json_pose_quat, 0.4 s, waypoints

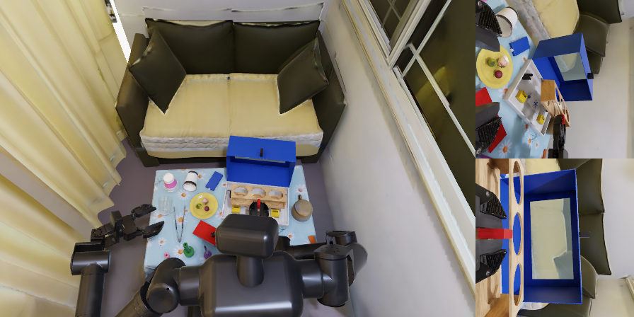R 397 -83 163, 97 -8 -22, -10 -99 -7, 12. L 330 346 248, 50 -79 -35, -85 -53 0, 65. Camera -143 45 1392, 54 -3 -84, -5 -100 1
{"right": {"position": [0.397, -0.083, 0.163], "rotation": [0.005, 0.779, -0.059, 0.624], "gripper": 0.012}, "left": {"position": [0.330, 0.346, 0.248], "rotation": [0.277, 0.720, -0.396, 0.499], "gripper": 0.065}}

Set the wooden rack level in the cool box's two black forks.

{"right": {"position": [0.410, -0.077, 0.125], "rotation": [0.051, 0.765, -0.063, 0.639], "gripper": 0.000}, "left": {"rotation": [0.277, 0.719, -0.396, 0.499], "gripper": 0.066}}
